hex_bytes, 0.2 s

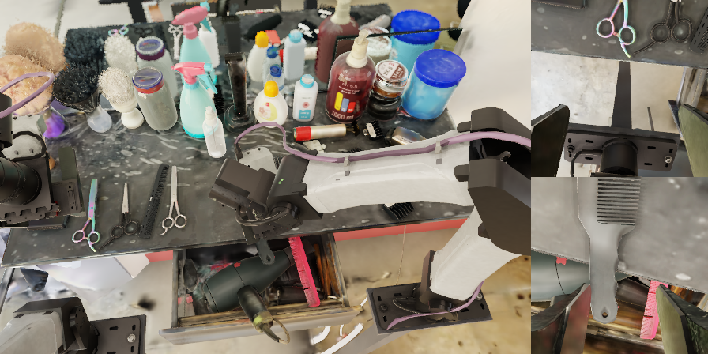R 0 658 300, -16 88 44, 93 -2 37, 51. L -348 540 268, -12 91 40, 97 3 22, 86. Camera 709, 0 85 53, 100 0 0

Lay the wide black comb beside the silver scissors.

8068057FF7F88048066B58157C87FA7F080880103E
